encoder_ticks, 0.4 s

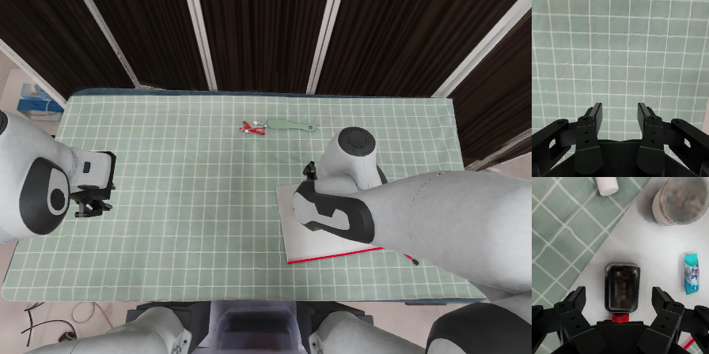R joints -30 4 37 -156 -6 159 11, 400 -192 77, 1 0 -100, -69 -73 0, 75. L joints 11 -30 6 -162 4 131 55, 327 350 214, 0 0 -100, -100 -6 0, 41. Camera 155 -19 878, 33 -1 -94, 3 -100 2
1702,2089,2475,277,1976,3852,2178,75,2172,1702,2119,208,2096,3543,2678,41

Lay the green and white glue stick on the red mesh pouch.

1662,2196,2417,451,1883,3760,2044,63,2172,1702,2119,208,2096,3543,2678,41
